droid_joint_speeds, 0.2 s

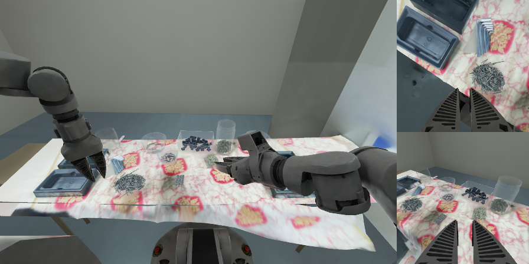R joints -94 -38 1 -158 88 -72 -49, 180 -62 160, 71 40 -57, 50 -87 0, 32. L joints -58 71 160 -104 -175 32 63, 169 383 109, 1 0 -100, 55 -83 1, 23. Base. Camera -233 26 557, 84 -1 -54, -1 -100 0

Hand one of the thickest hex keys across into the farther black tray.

[0.00, 0.00, 0.00, 0.00, 0.00, 0.00, 0.00, 0.74, 0.00, 0.00, 0.00, 0.00, 0.00, 0.00, 0.00, 0.80, 0.051, -0.007, 0.01]
